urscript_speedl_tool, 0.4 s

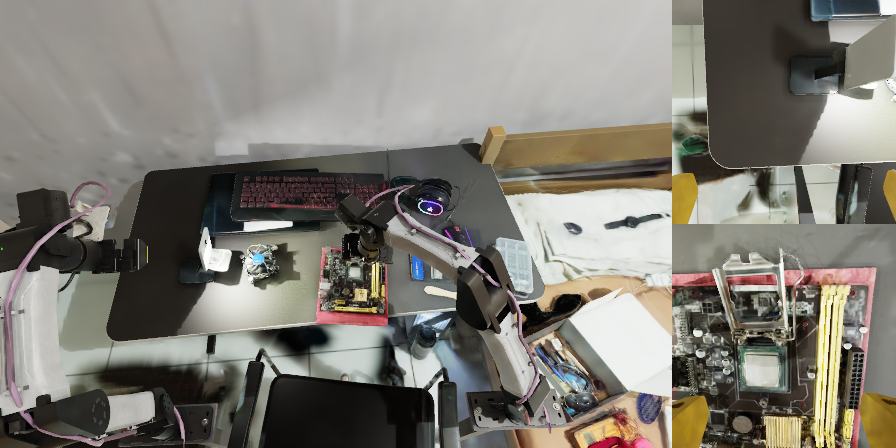R 56 882 491, -7 97 21, 100 8 -5, 79. L -473 665 375, -4 89 45, 100 1 6, 94. Camera 972, -2 83 56, 100 3 0

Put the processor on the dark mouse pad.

speedl(in_tool([-0.002, -0.030, 0.029, -0.01, -0.02, 0.00]), a=5) # right
rq_move(45) # right
speedl(in_tool([0.000, 0.000, 0.000, 0.00, 0.00, 0.00]), a=5) # left
rq_move(0) # left
